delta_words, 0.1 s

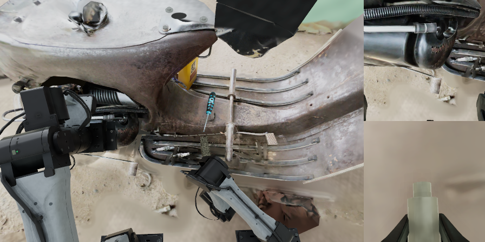R 195 1052 182, 25 80 54, 96 -12 -27, 26. L -234 497 229, -3 86 50, 100 0 7, 98. Camera 1068, -1 88 48, 100 1 0

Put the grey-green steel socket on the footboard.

R left 28 up 16 near 11 tipaway 1 ccw 2 tipleft 2 close 26 L right 0 tipaway 0
